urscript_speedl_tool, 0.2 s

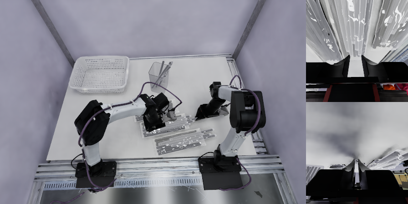R 220 919 451, -25 97 -7, 21 -2 -98, 8. L -50 885 386, 16 99 3, 21 0 -98, 40. Camera 937, -3 85 52, 100 4 0

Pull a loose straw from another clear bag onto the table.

speedl(in_tool([0.113, -0.001, -0.088, 0.06, 0.17, -0.06]), a=5) # right
rq_move(255) # right
speedl(in_tool([0.000, 0.000, 0.000, 0.00, 0.00, 0.00]), a=5) # left
rq_move(134) # left
